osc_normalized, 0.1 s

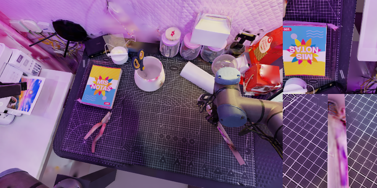R 437 -281 19, -32 -22 -92, -55 84 -1, 23. L 371 420 426, 50 2 -87, -1 100 2, 88. Camera 262 -8 820, 31 13 -94, 17 -98 -8

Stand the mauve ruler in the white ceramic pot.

[0.000, 0.000, 0.055, 0.000, 0.000, 0.000, 0.99, 0.000, 0.000, 0.000, 0.000, 0.000, 0.000, -1.00]
